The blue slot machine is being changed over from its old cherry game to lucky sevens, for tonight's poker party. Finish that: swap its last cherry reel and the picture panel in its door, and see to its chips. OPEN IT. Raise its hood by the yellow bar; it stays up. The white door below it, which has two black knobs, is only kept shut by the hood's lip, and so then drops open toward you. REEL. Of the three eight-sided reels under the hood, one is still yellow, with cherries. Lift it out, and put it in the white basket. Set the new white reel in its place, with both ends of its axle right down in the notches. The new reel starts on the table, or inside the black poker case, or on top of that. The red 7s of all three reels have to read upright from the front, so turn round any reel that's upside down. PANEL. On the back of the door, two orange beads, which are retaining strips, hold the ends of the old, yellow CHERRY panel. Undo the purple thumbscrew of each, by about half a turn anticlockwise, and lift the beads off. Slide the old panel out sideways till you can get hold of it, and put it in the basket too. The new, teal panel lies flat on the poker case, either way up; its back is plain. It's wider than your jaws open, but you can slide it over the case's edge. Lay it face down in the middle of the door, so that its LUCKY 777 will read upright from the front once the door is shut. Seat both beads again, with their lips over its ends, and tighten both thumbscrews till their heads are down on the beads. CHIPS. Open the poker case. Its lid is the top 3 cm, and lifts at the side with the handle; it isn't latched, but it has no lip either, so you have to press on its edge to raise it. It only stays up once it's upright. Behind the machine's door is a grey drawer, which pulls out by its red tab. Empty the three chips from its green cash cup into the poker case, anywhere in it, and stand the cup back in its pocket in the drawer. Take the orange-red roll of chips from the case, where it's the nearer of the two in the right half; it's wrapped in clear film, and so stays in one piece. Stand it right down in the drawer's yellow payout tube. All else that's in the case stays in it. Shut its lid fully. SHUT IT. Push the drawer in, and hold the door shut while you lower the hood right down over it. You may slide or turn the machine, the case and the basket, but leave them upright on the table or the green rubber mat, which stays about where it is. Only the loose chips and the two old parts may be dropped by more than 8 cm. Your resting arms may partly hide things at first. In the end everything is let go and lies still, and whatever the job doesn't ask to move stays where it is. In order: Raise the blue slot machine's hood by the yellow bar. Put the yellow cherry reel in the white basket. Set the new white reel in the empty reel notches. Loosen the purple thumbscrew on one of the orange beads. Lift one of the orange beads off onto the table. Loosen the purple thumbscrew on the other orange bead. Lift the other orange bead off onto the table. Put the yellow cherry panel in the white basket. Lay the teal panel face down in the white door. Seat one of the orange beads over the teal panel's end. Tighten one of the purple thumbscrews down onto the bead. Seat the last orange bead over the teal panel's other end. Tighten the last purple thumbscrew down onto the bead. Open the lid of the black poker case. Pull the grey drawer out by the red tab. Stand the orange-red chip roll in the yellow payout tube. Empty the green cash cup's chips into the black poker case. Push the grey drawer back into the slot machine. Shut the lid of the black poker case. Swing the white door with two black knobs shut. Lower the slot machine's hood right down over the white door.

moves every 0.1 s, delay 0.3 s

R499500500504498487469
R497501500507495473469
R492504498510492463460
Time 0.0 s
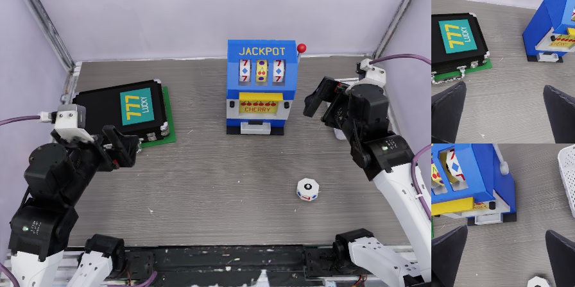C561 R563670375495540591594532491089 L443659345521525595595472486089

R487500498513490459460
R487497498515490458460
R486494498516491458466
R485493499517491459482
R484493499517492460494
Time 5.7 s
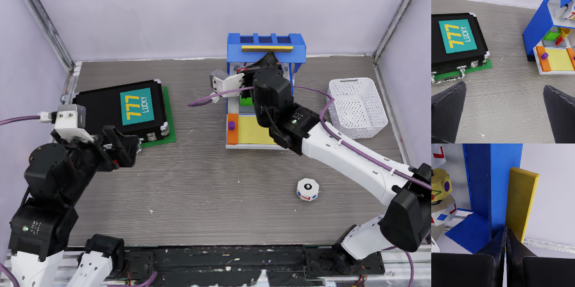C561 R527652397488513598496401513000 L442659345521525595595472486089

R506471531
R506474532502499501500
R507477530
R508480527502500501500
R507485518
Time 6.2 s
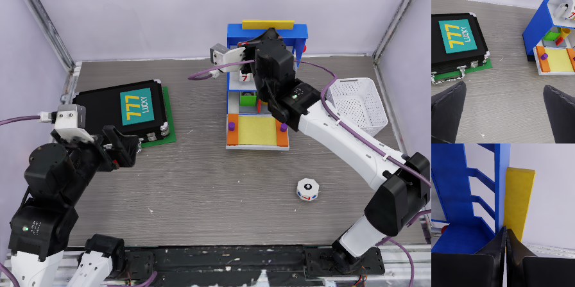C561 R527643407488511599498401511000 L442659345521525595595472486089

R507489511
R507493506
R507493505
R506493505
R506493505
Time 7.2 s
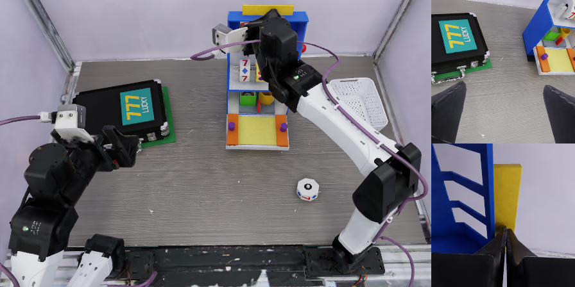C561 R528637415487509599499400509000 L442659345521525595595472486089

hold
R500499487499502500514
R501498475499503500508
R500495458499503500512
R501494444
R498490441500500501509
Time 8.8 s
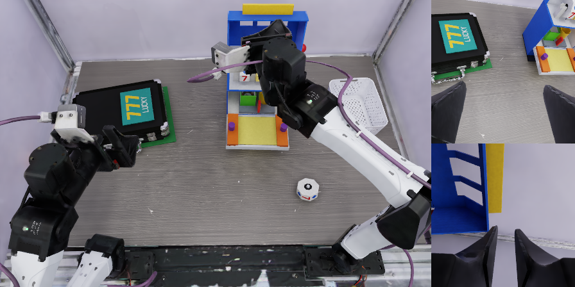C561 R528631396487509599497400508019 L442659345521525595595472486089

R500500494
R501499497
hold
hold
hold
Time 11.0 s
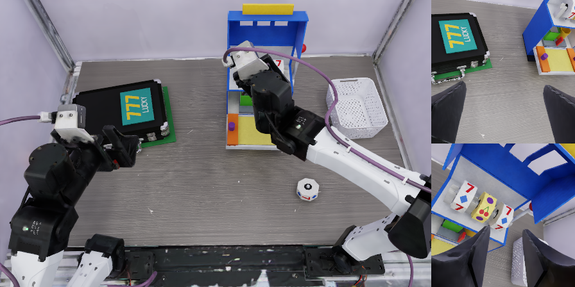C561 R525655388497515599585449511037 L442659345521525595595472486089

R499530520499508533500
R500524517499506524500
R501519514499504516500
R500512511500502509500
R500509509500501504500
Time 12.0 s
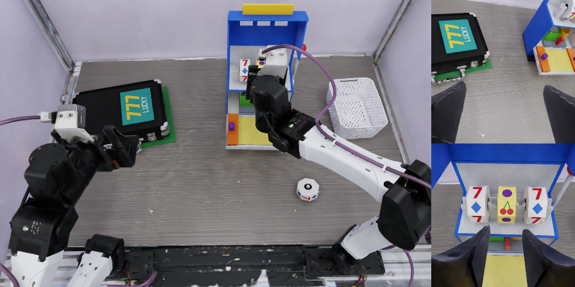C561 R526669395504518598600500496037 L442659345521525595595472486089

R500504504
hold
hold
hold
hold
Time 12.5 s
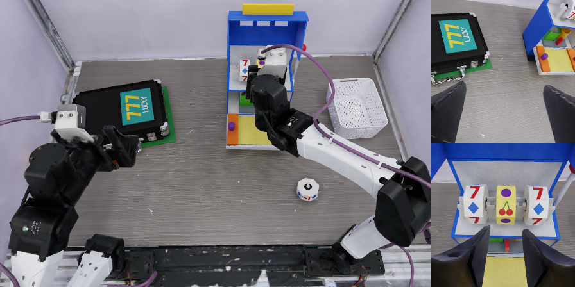C561 R526671397505518598600500495037 L442659345521525595595472486089

hold
R499499511500499500500
R498499523500497499500
R499498533
R498492537502498500500
R497489530504498501500
R496489524505499502500
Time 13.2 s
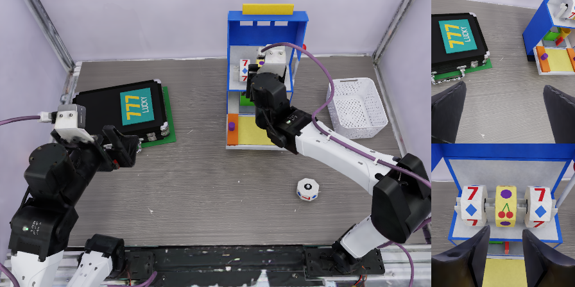C561 R527674400504520598600499496037 L442659345521525595595472486089

R497495517504499501500
R498497514503500501500
R498493510503500501500
R499492507
R500493505
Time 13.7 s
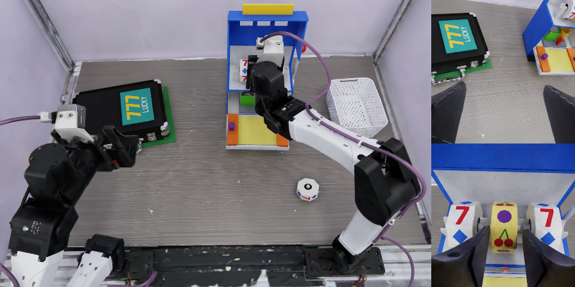C561 R527678410504521598600499496037 L442659345521525595595472486089

R499493503
R499493502
R499493502
R500494501
R500496500
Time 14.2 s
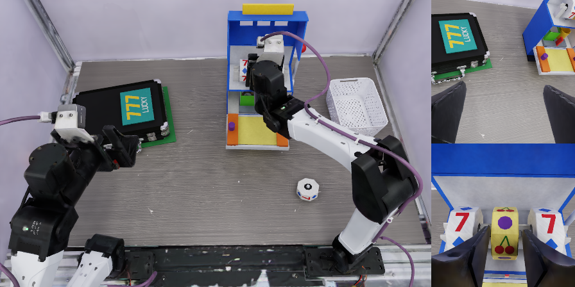C561 R527677412504519598600500496037 L442659345521525595595472486089

hold
hold
hold
hold
hold
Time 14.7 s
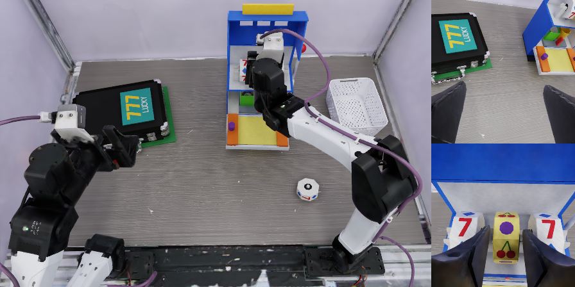C561 R527676412504518598600500496037 L442659345521525595595472486089

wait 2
R500499500500500500494
R500499500500500500494
R500499500500500500488
R500499500500500500488
R500500500500500500488
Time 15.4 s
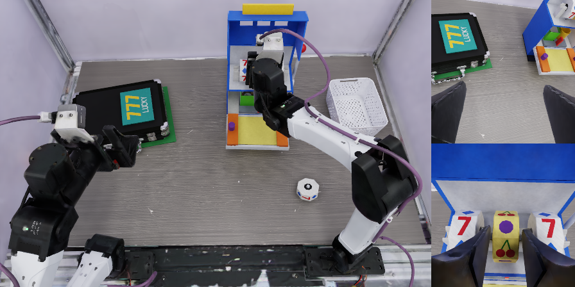C561 R527676412504519598600500496034 L442659345521525595595472486089

R500500500500500500488
R500500500500500500494
R500500500500500500494
R501495499499500499494
R502489498498500499504
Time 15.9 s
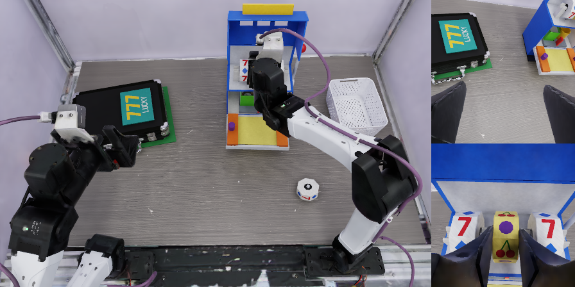C561 R527676412504519598600500496028 L442659345521525595595472486089

R501483494
R500480489500501500500
R501481479
R502479469502502502500
R504479456502503502500
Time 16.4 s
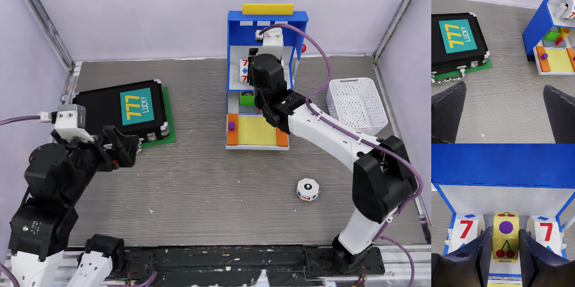C561 R527674412504520598600498496028 L442659345521525595595472486089

R504484447502503502500
R504500446498503501500
R505511450495502500500
R517524456490502500500
R528533458486502500500
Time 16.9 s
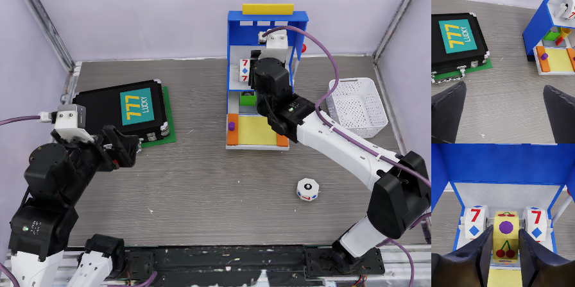C561 R527665401503518598600500497028 L442659345521525595595472486089

R545539455480503501500
R555543452476502502500
R562545451474502502500
R564548451473501502500
R557547458475500502500
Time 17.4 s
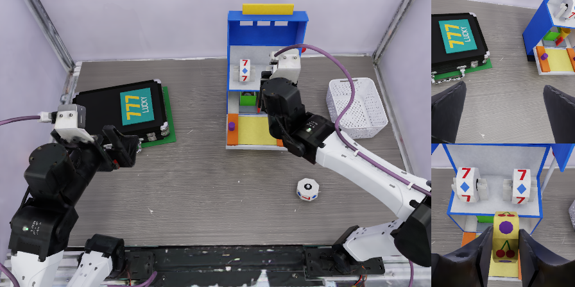C561 R532668387503526596600499497028 L442659345521525595595472486089

R550545466476498502500
R544543481477497502500
R540540493478496502500
R540539509477496501500
R540536521477497502500
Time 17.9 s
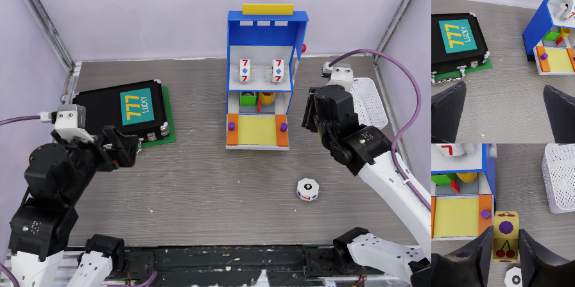C561 R560676373507550586599503490028 L442659345521525595595472486089

R543531534477497503500
R545527541477498503500
R547525542477499504500
R547525542476500504500
R544525537478500504500
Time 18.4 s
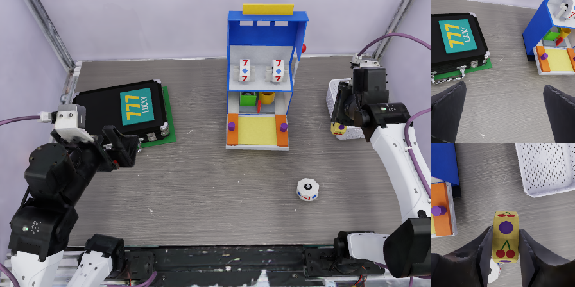C561 R579688379510571570599502484028 L442659345521525595595472486089

R541523533479501504500
R533522528484500503500
R526521526489500502500
R516527518494500502500
R509530515498500501500
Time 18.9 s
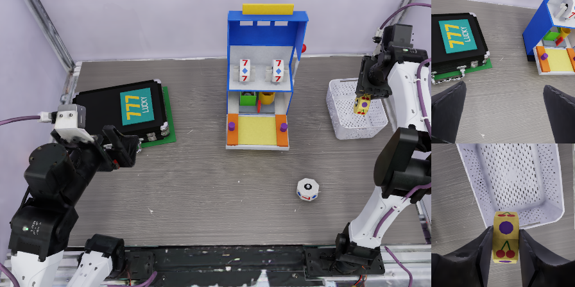C561 R603697402512587548597500477028 L442659345521525595595472486089

R504540510
R502549511
R501560506
R500562504499499501500
R499552501498499501500
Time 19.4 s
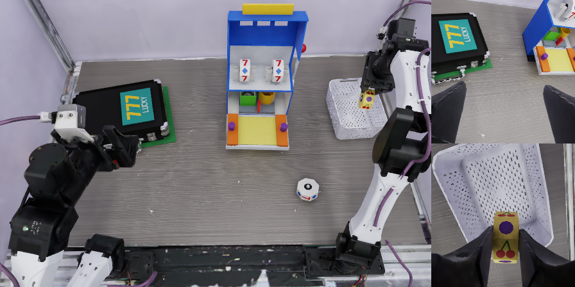C561 R609706410512589544597499476028 L442659345521525595595472486089

R499542499498499501500
R499527499
R499518498
R498513498
R498513496
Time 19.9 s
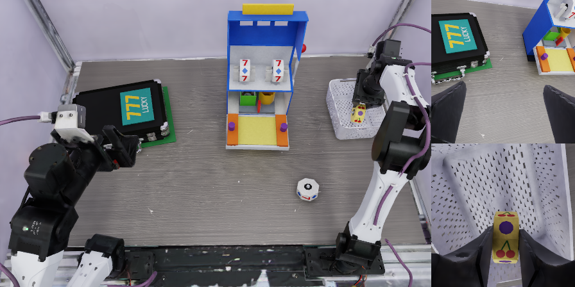C561 R609723410511591541597499477028 L442659345521525595595472486089

R498514494497500502500
R497514494497500502500
R498512494497500502500
R499509496
R500504498
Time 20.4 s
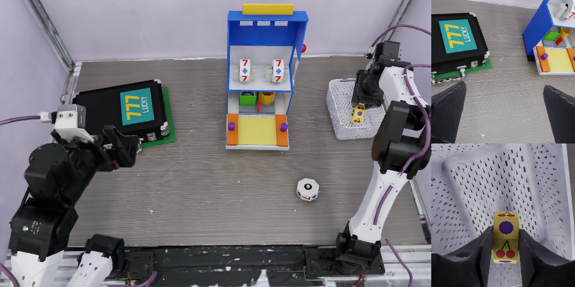C561 R609724411511590542597499477028 L442659345521525595595472486089

hold
hold
hold
hold
R500500500500500499518
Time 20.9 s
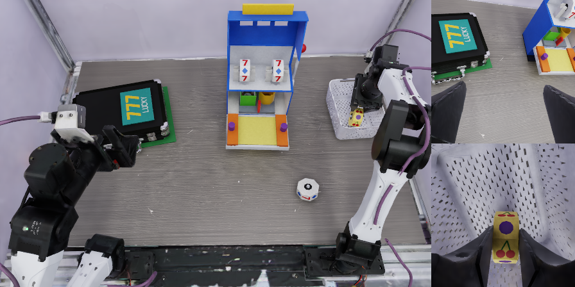C561 R609727409509591540597500477028 L442659345521525595595472486089

R500499500500500499518
R500499500500500500515
hold
hold
hold
hold
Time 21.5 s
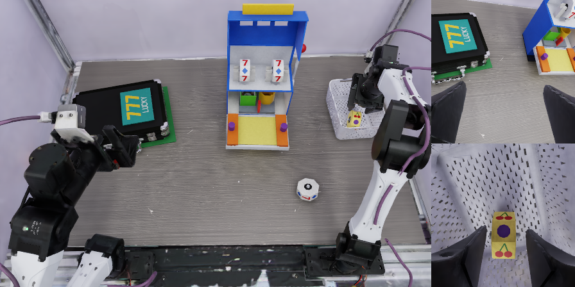C561 R609727409509591540597500477045 L442659345521525595595472486089

R497489491498500500500
R495479482497500501500
R493462474497500501500
R492445469
R493437472
R494439477502500499500
R497452485502500499500
R498462491503500499500
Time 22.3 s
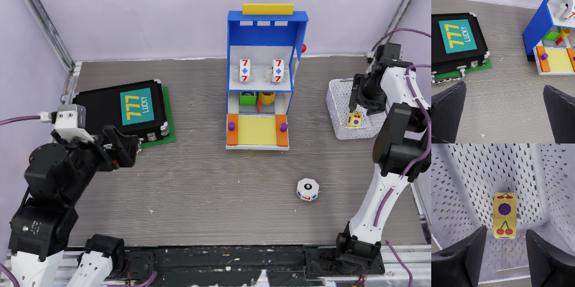C561 R608723405508593536597500477045 L442659345521525595595472486089

R499472494
R499477496
R500478499503500499500
R500478500504500499500
R501478501504500499500
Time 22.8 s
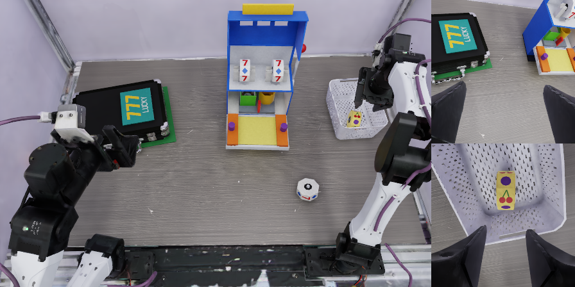C561 R606710400509592537597500477045 L442659345521525595595472486089

R500480500504500499500
R501481501504500499500
R500487500503500499500
R500494500
hold
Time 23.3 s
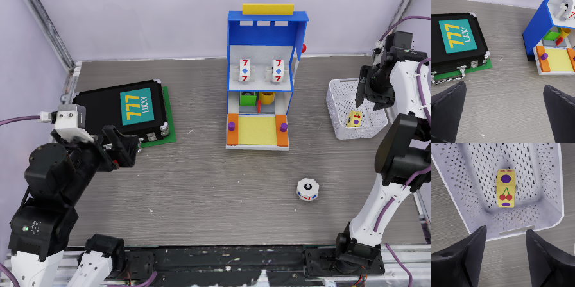C561 R606707399509592538597500477045 L442659345521525595595472486089

R500504500
R500505500
R500504500
R500504501
R500504500
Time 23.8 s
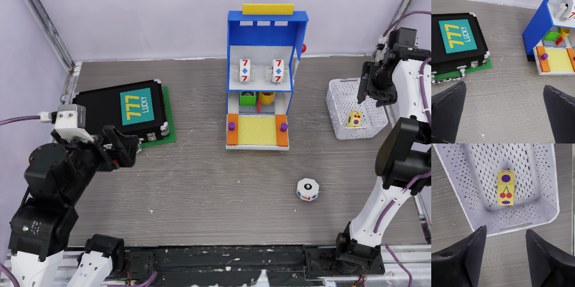C561 R606703399510591541597500477045 L442659345521525595595472486089

R500504500
R500504500
R500504500
R500504500
R500504500 L507504503501499500500
R500504500 L514508505501498499500
R500504500 L537518505500504499500
R500504500 L552525505499508498500
R500504500 L563530504499512498500
R500503500 L568532505498513498500
R500503500 L570532505498514498500
R500503500 L572529504499515497500
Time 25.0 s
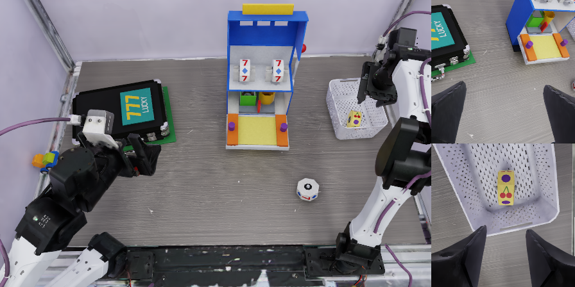C561 R606703399510591541597500477045 L454664344533526591593473474089

L573528502499516496500
L575527499499518496500
L575527498499519496500
L577527496500520497500
L576528494500521498500
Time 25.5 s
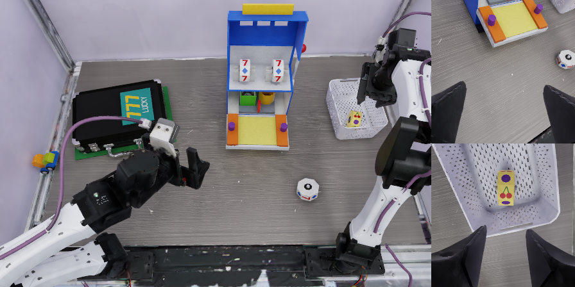C561 R606704399510591540597500477045 L482682344552535578586475455089

L576530492500522499500
L575526492500522498500
L577521493501522498500
L580515494501523497500
L581514494501523496500
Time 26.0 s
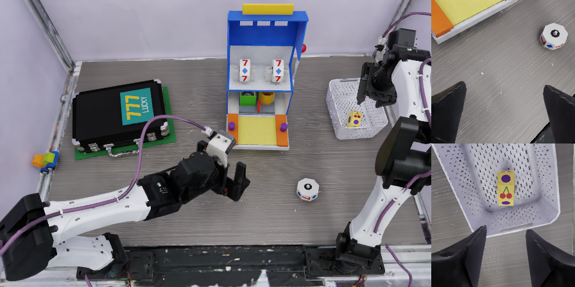C561 R606704399510591540597500477045 L509702343564546562575476439089

L576515494501522497500
L571517494500520498500
L560512494500517498500
L553507495500515498500
L540501496501511497500
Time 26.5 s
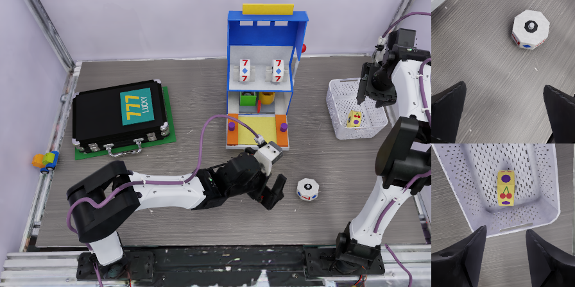C561 R606704399510591540597500477045 L537721341574554540559477422089

L532498498501509497500
L520496497501506498500
L514493497501505498500
L510492496501504498500
L508491496501503498500
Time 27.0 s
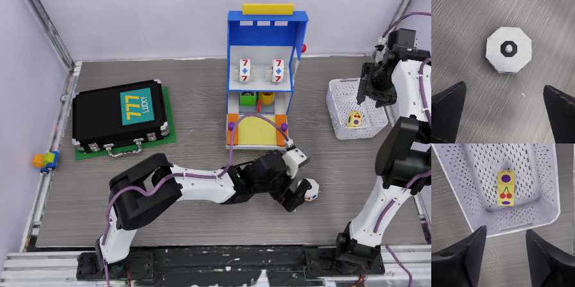C561 R606704399510591540597500477045 L552728341578555530549476416089

L508492496501503498500
L508492497501503498500
L507493497501503498500
L504496499
hold
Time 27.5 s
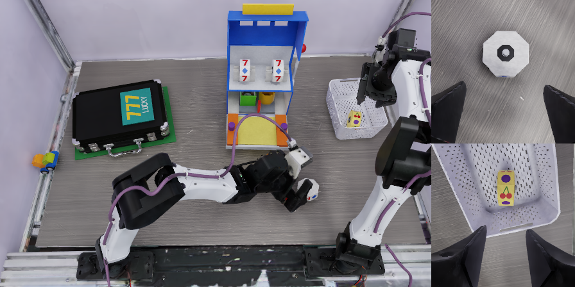C561 R606704399510591540597500477045 L554728341579554529547476415089

hold
hold
hold
hold
hold
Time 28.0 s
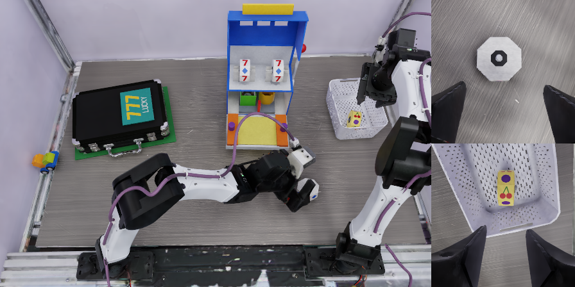C561 R606704399510591540597500477045 L555726340580553527545476414089

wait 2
L504504504500501500500
L509509508500503500500
L512512510
L513512509
L511508509
L512504509
L513502509
L513503509
L513504507
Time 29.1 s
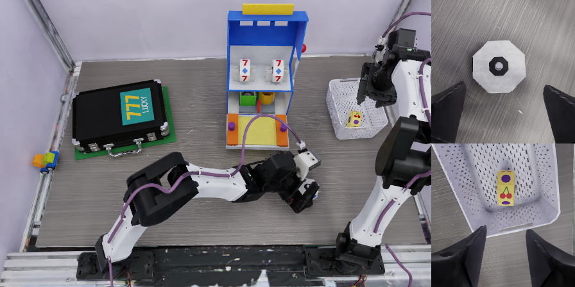C561 R606704399510591540597500477045 L559732341580555524542476413089

L512505506
L509501505
L506498504
L503495504
L503494504
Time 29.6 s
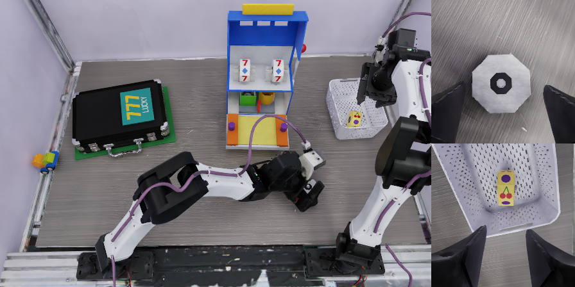C561 R606704399510591540597500477045 L564736343580555524542476412089

L502494504
L502494503
L502495503
L502496502
L501497502
L501498501
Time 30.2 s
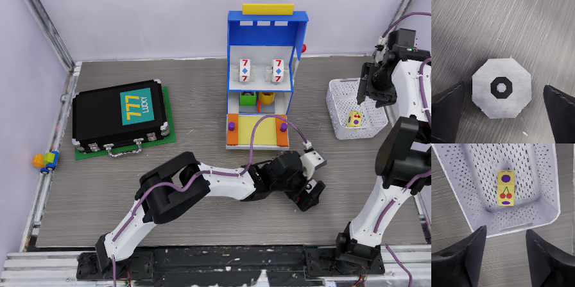C561 R606704399510591540597500477045 L565736343581554524542476412089

hold
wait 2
L499500500500499500492
L499500500500499500492
L499500500500499500484
L499500501500499500484
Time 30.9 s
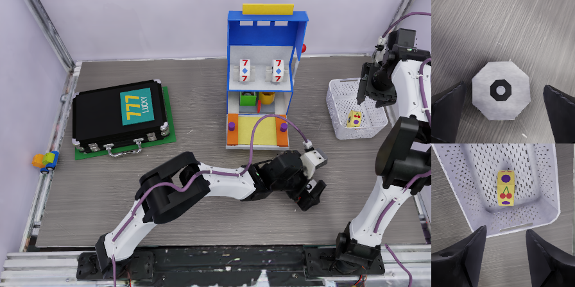C561 R606704399510591540597500477045 L565735344581553524542476412088

L499500501500499500484
L499500500500499500484
L499500500499500500484
L499500500499500500484
L499500500499500500484
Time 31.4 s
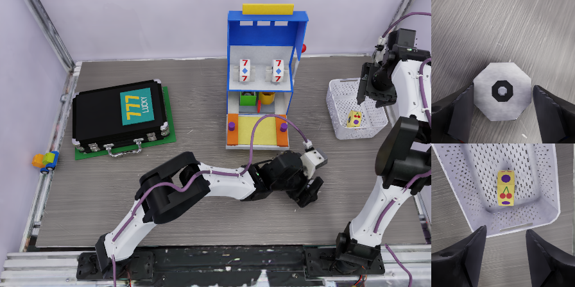C561 R606704399510591540597500477045 L565735344581553524542476412065

L499501499500500501492
L499500499500500501492
R485493499507502505500 L497492498499500502492
R470486498514505511500 L494483497498500504490
R449474486521507517500 L495468497499500503490
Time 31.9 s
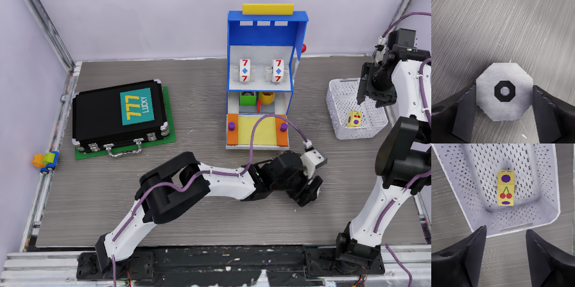C561 R606704399510591540597500477045 L565735344581553525542476413060

R435454480530509520500 L497454497
R424444475534509522500 L499439500502503496490
R420444473534509523500 L500431503505505491490
R421450472530508528500 L484429501509510485490
R422457470526506531500 L470429499512515481490
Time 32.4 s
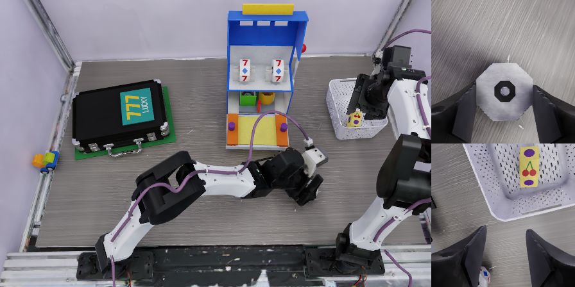C561 R595704389501587549595515471045 L564731343579556524543476413060

R423459470522504535500 L453435500514519479490
R424458469520502537500 L448435504516521476490
R431458471519501536500 L451438512517522475490
R437460473517501535500 L453442518517522475490
R447465477514500530500 L459450524516521477490
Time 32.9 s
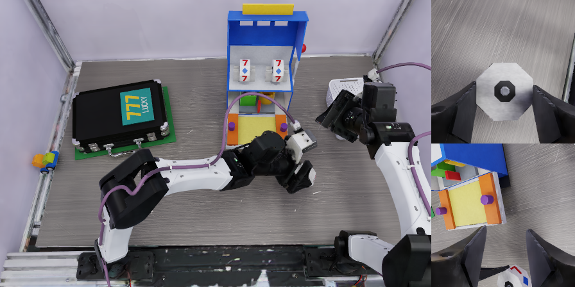C561 R566690373481565574583550477045 L555709345589540520531477408060

R455469481512500526500 L461457526515519480490
R467476487509500519500 L468466521513517484490
R475483489507500513500 L472473516511514487490
R486485496506501509500 L481484510508511491490
R493487501505502506500 L487492509505508494490
